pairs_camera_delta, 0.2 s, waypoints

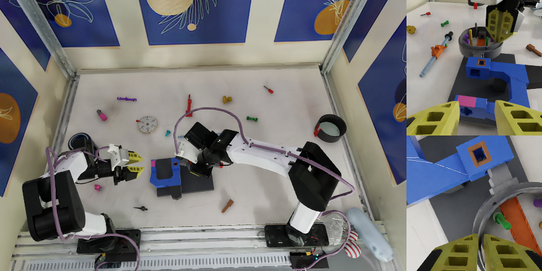R -26 112 959, -36 38 85, 29 -82 49, 3. L -208 96 932, 92 -7 39, 27 82 -50, 29. Camera 977, -1 -51 -86

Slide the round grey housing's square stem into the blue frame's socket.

R: grip=-3 | L: position x=+0 y=+0 z=+0 grip=-1
